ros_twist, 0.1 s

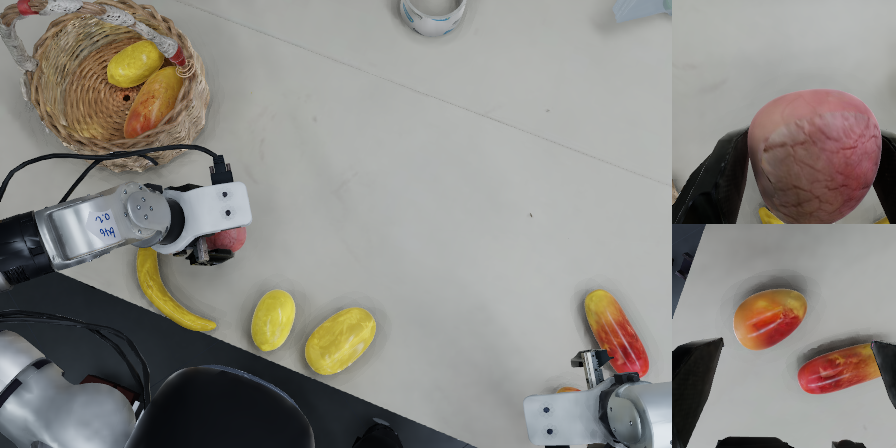R 215 -302 101, 6 5 -100, 88 48 7, 81. L 254 144 71, 30 -36 -88, -84 -53 -7, 56. Camera 113 -51 921, 22 9 -97, 37 -93 0

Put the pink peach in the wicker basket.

right_twist: {linear: {x: 0.000, y: 0.000, z: 0.000}, angular: {x: 0.00, y: 0.00, z: 0.00}}
right_gripper: {position: 0.082}
left_twist: {linear: {x: 0.073, y: 0.183, z: 0.157}, angular: {x: 0.10, y: -0.42, z: 0.59}}
left_gripper: {position: 0.015}
